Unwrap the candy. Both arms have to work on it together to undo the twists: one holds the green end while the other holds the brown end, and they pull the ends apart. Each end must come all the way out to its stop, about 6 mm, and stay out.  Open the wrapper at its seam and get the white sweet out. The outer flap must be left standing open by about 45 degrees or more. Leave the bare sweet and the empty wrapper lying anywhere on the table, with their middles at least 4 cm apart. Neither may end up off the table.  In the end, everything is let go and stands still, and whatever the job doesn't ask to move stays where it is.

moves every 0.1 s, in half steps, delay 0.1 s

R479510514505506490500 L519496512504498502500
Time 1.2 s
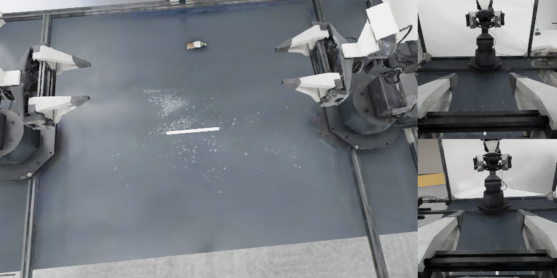C573 R524621323401491490490503599062 L439623317600497509509500400062

R457518531512512479500 L536492525506494504500
R425534560519522461493 L570488554511490509494
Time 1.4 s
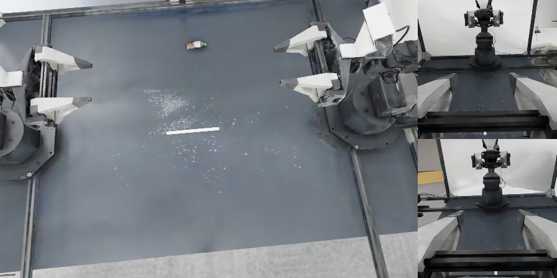C573 R519625327400500495495500600061 L443624319600500510510503401061

R403542578524526450493 L594486574513488511494
R400558594525524444492 L605502591515488513492
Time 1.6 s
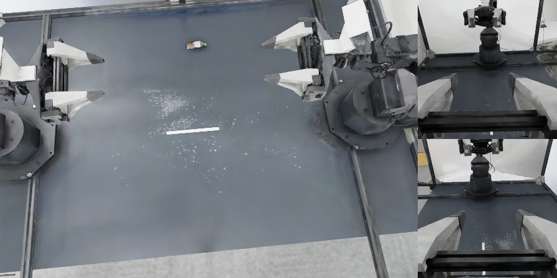C573 R511630334402518503502493600055 L452625325599505513513508401056

R403566600521522442495 L606514597513492515495
R415576607517516441494 L601534609509494517493
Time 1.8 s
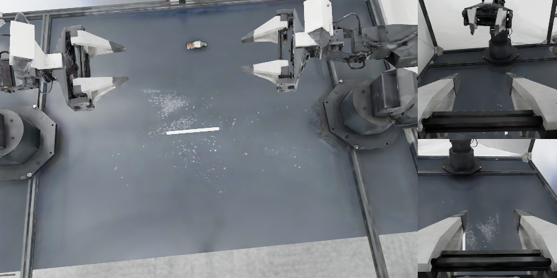C573 R505636341406532510506488599052 L459628331598510515514511402053

R422582610513512443500 L597550617508496519495
R436590611503508446493 L584572626504498522493
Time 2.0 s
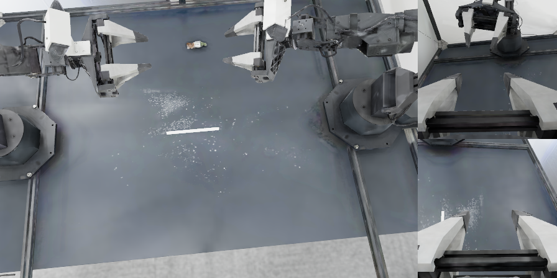C573 R498645351414549516506480598049 L468634341597517517515514402048

R446594612496506448495 L573586631500498524500
R458600613492502449493 L555606637496500524494
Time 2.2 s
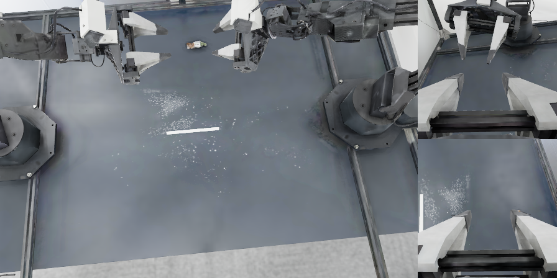C573 R494656361425564517505480598044 L475643352595525517513515402044

R469606610490498451495 L540620640494500526500
R483610609484496454493 L518638638490502527493
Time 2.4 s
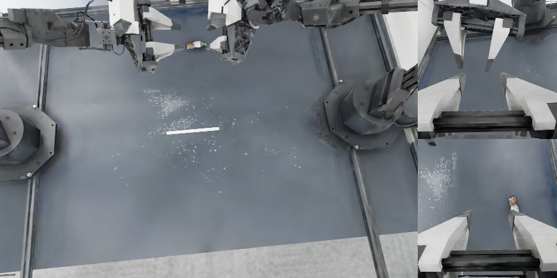C573 R491670373440579513500484599039 L479660366592537515511512401040

R493614606481494458495 L502648637486500527495
R502600593479492466495 L484638619486500525494
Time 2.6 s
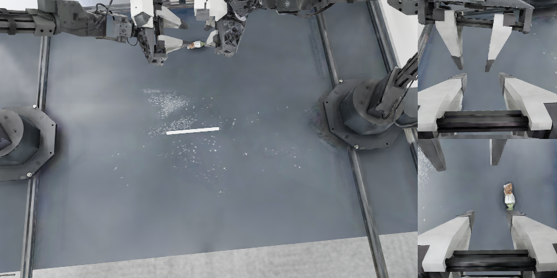C573 R492680380450586508497489599036 L480671374588545513509509401036

R507586579480492474500 L473624604486500521500
R503554554485494487500 L475584576491500513500
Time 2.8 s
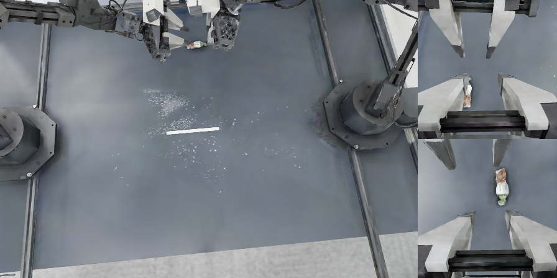C573 R493690387459591501494497600034 L477686383584553509509504400033

R501528536491494493500 L481550555493500507500
R493498517496496500500 L493510534
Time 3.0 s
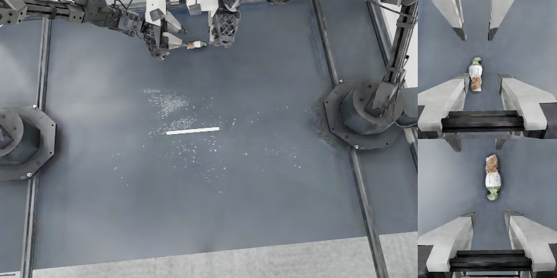C573 R495696391463593496494501600034 L474694387582557507508501400033

R487482507 L500486520
R486474503501498506500 L505472516502496494500
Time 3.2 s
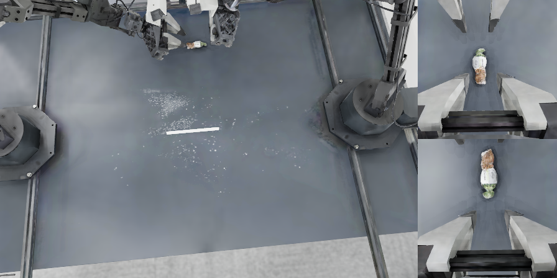C573 R495697391464593495493503600034 L474696388581558506507500400033

R486472503503496506500 L505470516504496494500
R488472503503496506500 L505472514502496494500
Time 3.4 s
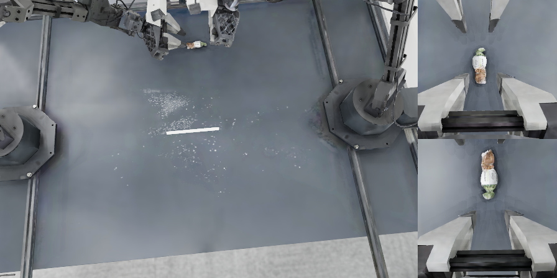C573 R495697391464593495493503600034 L474696388581558506507500400033

R488472503503498506500 L505470516502496494500
R490476503 L505474514502496494500
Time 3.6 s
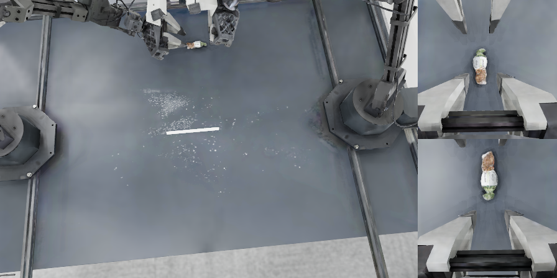C573 R494697391463593494492503600034 L474695388581558506508500400033

R492478501 L503476512504498496500
R494482501 L501480508
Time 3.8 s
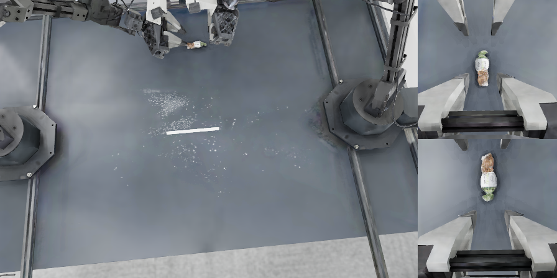C573 R494695392462592495492502600034 L474694389582557507509500400033

R496488502 L502484504
R498494500 L500492502
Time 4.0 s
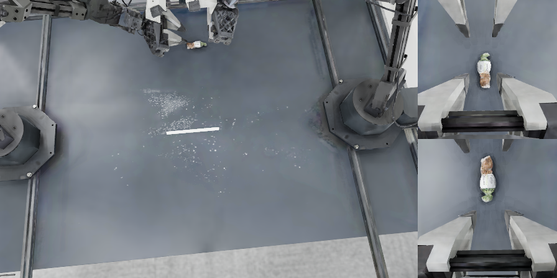C573 R493694392462592496492502600034 L475692389582556508509501400033

hold
hold
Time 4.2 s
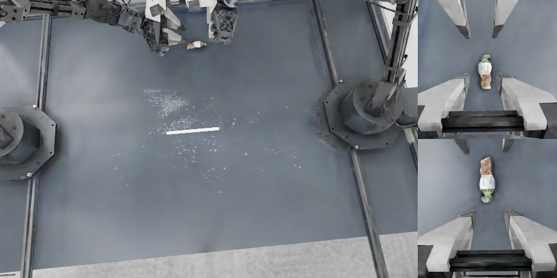C573 R493694392461592496492501600034 L475692390582556508509501400033

hold
hold
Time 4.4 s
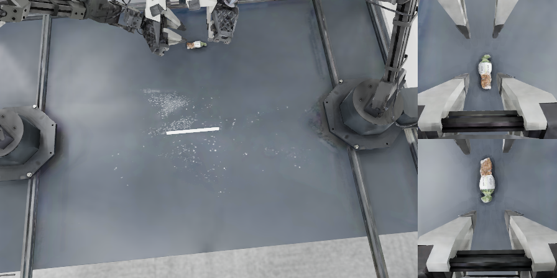C573 R493694392461592496492501600034 L475692390582556508509502400033

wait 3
R494512496500500500493 L504512498500500500494
R489520491500498500493 L508524497500500500494
R487536487 L511538493
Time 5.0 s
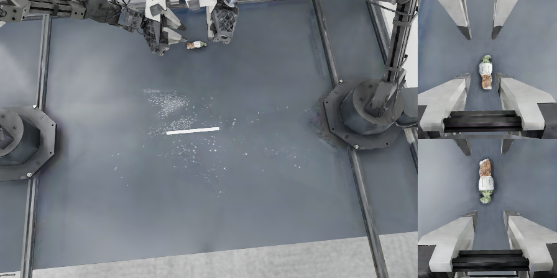C573 R492694392460592497492500600027 L475692391583555510510503401028

R485548485 L511552489
R493552489 L509558487
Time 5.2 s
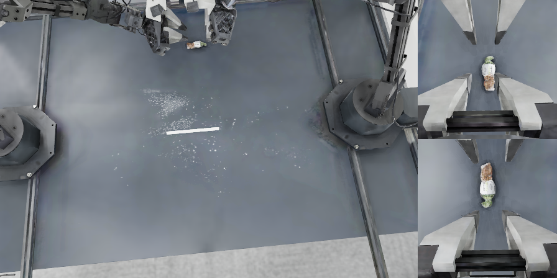C573 R491696391460592497492500600027 L475694391583555510510503401028

R497548494 L507556487
R500540496 L505548488
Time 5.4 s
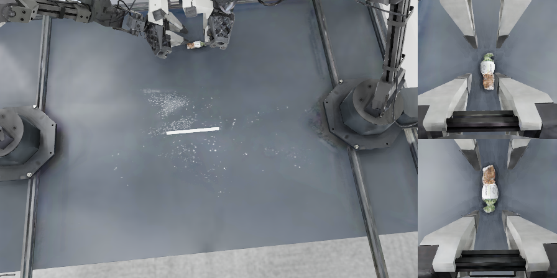C573 R490699391460592497492500600027 L476698390583556510510503401028

R502540494 L503542488
R504534494 L503536486
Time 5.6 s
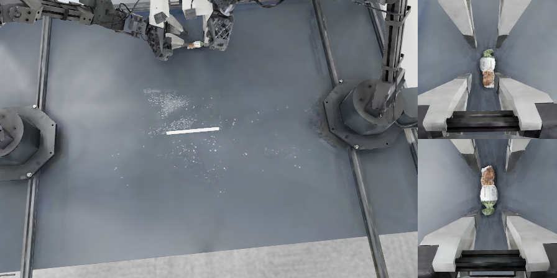C573 R490701391460591497492500600027 L476700391582556510510503401028

R506532495 L503532486
R505526492 L503526486
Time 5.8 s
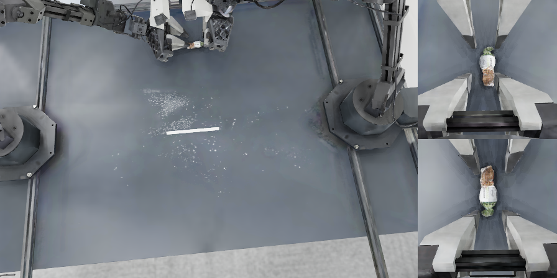C573 R490701391459591497492500600027 L476701391582556510510503401028

R507524493 L503522486
R509522493497500494500 L503522486
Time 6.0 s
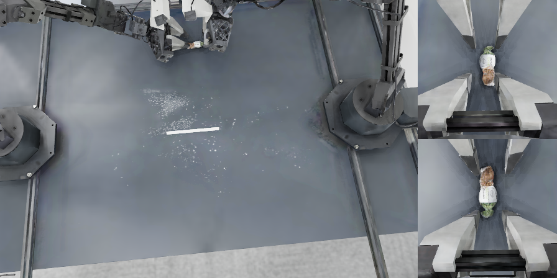C573 R490702391459591497492500600027 L476701391583556510510503401028

R507520493 L503520486
R507520493 L503516490
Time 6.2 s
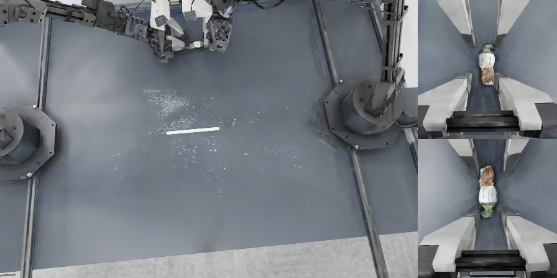C573 R490703391461592496491500600027 L476703390582556509510502400028

R504514494 L503510492
R502510496 L500506496
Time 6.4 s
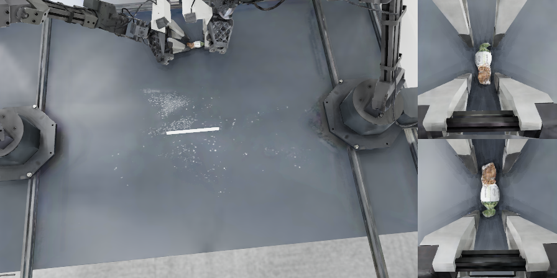C573 R490703391461592496491501600027 L476703389582556509509502400028

R502508496
R502508496
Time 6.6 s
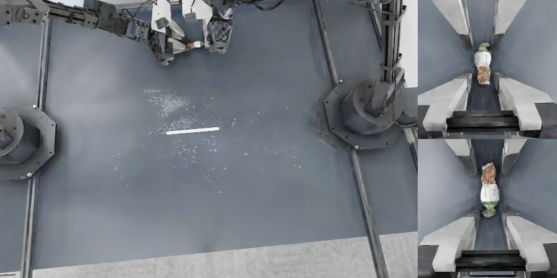C573 R490703391461592496492501600027 L477703389582556508509502400028

R502508496
R502508496
R502508496
R502508496
R502508496
R500502496 L500500498
R501498494 L502496498
R499498494500500500492 L502496498500498500491
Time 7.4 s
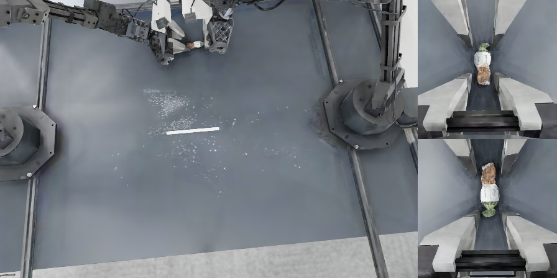C573 R490703391461592496492501600027 L477703389582556508509502400028

R498500496500500500492 L502500496500498500491
R498500496500500500492 L502500498498500500492
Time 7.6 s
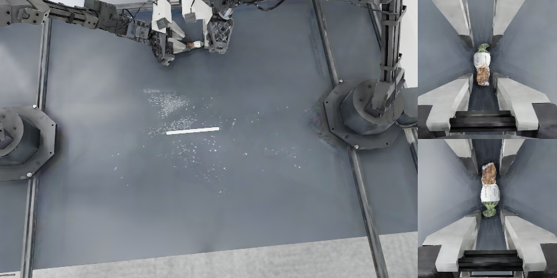C573 R490703390461592496492501600020 L477703389582556509509502400020

R502502496
R502502496500500500482 L498500502498498500482
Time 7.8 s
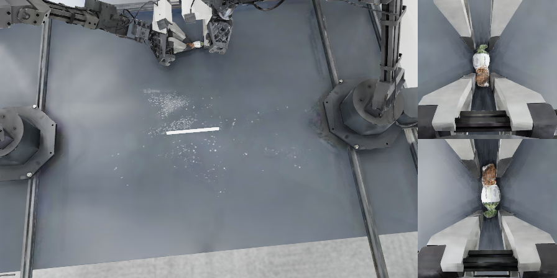C573 R490703390461592496492501600011 L477703388582556508509502400011

R500502496500498500483 L498500502500498500483
R502502498500500500494 L498500502500498500494
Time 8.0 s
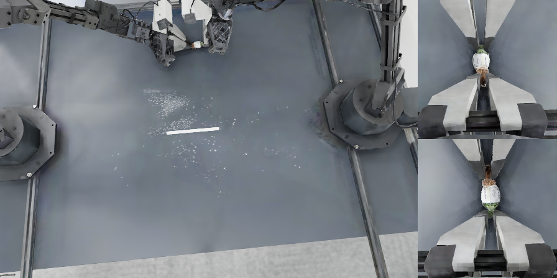C573 R490703390461592496492501600005 L477703388583556508509502400005

R502502498500500500495 L498500502500498500495
R502502498500500500495 L498500502498498500495
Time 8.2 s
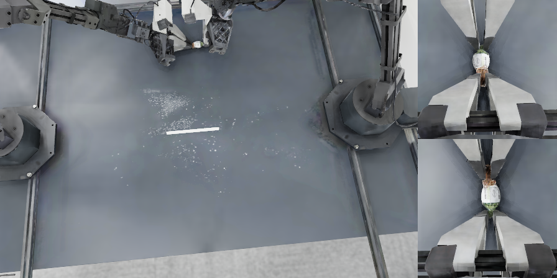C573 R490703390461592496492501600005 L477703389583556508509502400005

R500500500500498500495 L496500502498498500495
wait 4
R502494498 L498494500
R502488498 L498486500
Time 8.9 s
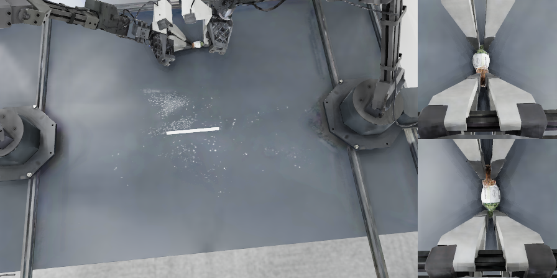C573 R490703390461592496492501600005 L477703389583556508509501400005

R502482500512500501495 L498478500
R502476500524500502495 L498472502
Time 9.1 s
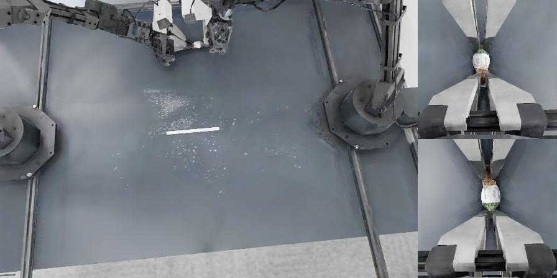C573 R490703389462592499492498600005 L477703388582556507509500400005

R502470502534500505495 L498470504
R503472506538498505495 L495470508
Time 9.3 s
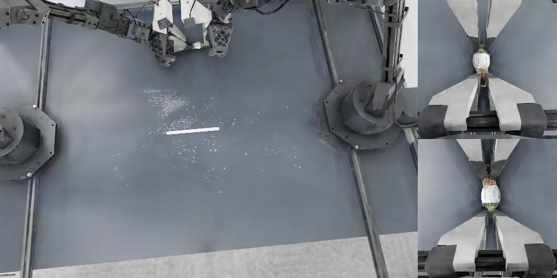C573 R490702389461592508492488599005 L478702387582557507509500400005

R505476508538498505495 L493474509
R507480507536498505495 L489478509
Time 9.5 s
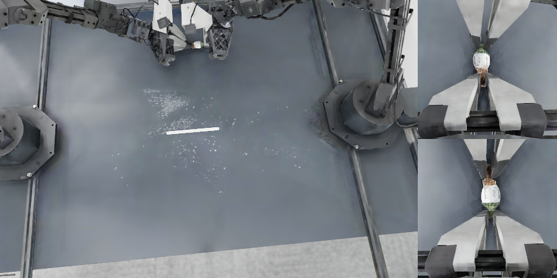C573 R490701389461591515493480598005 L478702387582557507509500400005

R509484509524496504495 L489478511
R509484509512496503495 L487480513
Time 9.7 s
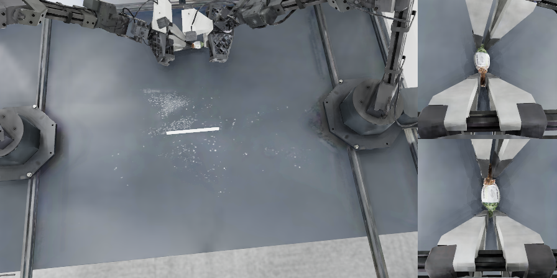C573 R490701388459589522492472596005 L477701386582557507508500400005

R511486511 L487482513
R513486511 L485484515
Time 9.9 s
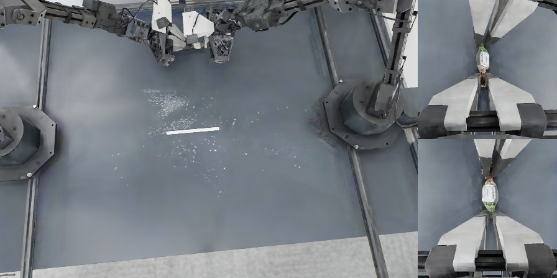C573 R491700388459588522491472596005 L477701386582556507508500400005

R513488513 L485486515
R511488515 L485486517
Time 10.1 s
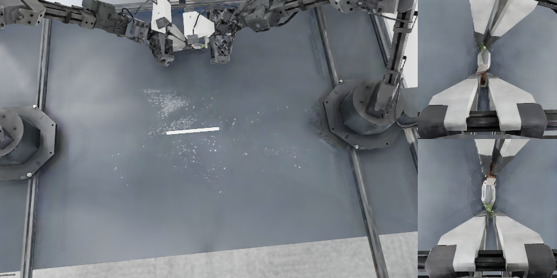C573 R491700388459588522491472595005 L477701386582556506508499400005

R511488515 L486484519
R509486517 L484486519
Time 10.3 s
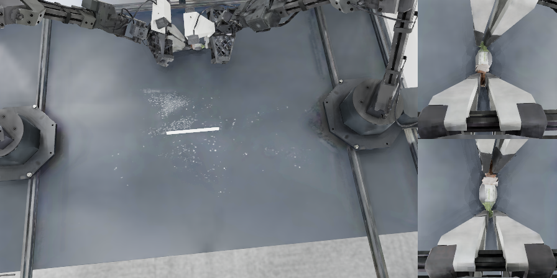C573 R491701388459588522491472595005 L477701386582556506508499400005

R509488517 L487486517
R509488515 L486484519
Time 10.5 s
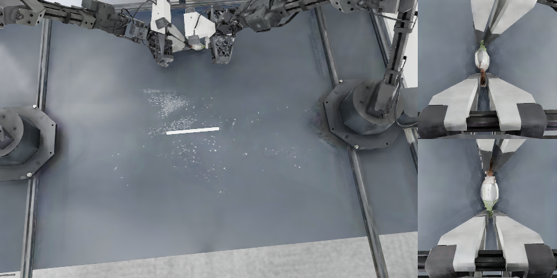C573 R491700388458588523491471595005 L476700386582556506508500400005

R509492513 L489488517
R509496511 L489494515
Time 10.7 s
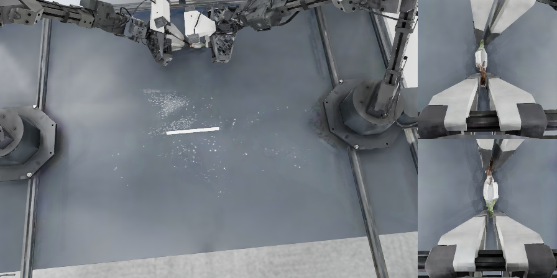C573 R491699389458588523491471595005 L476700386583556507508500400005

R507498511 L491494515
R507498511 L493494513
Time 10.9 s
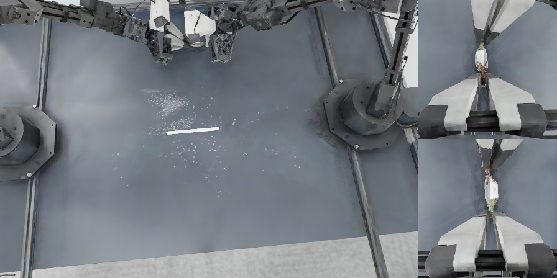C573 R491699389458588523491470595005 L476699387583556507508500400005

R505498508 L493498511
R505500506 L493498509
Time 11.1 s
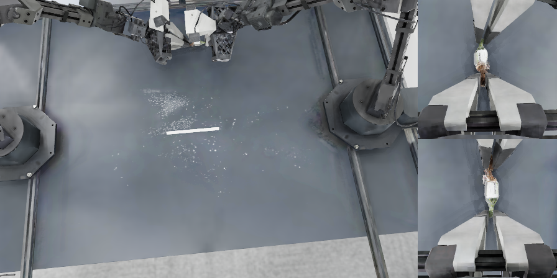C573 R491699389458588523491470595005 L476699387583556507508501400005

R503498506 L493498509
R505500506 L493498509
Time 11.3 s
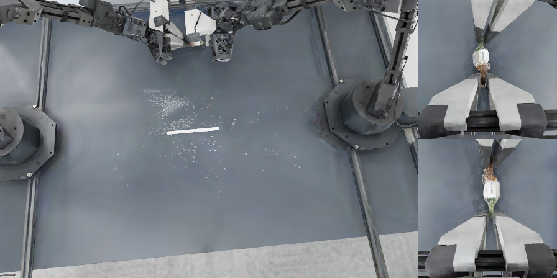C573 R491699389458588523491470595005 L476699387583556507508501400005

R506500504 L495498508
R504498504 L495498508
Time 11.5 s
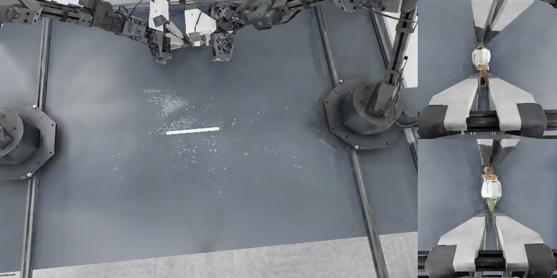C573 R491699389458588524491470595005 L476699387583556507508501400005

R504498504 L496500506
R504500504 L496498506
